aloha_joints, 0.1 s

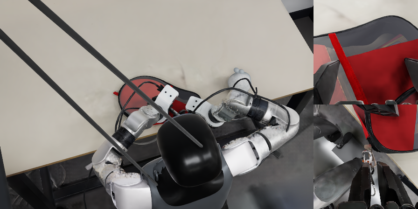R joints -27 -69 29 -34 88 73 -15, 209 -146 41, 28 26 -92, 71 -71 1, 8. L joints -47 18 -52 4 -45 48 -2, 308 -95 37, 37 -68 -63, -88 -48 0, 77. Camera -238 158 1187, 44 -15 -89, -33 -94 0
[-0.822, 0.321, -0.901, 0.070, -0.791, 0.844, -0.042, 0.94, -0.474, -1.208, 0.502, -0.596, 1.536, 1.276, -0.260, 0.09]

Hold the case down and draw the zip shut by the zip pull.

[-0.816, 0.320, -0.909, 0.085, -0.799, 0.871, -0.041, 0.95, -0.448, -1.213, 0.484, -0.598, 1.535, 1.248, -0.249, 0.29]
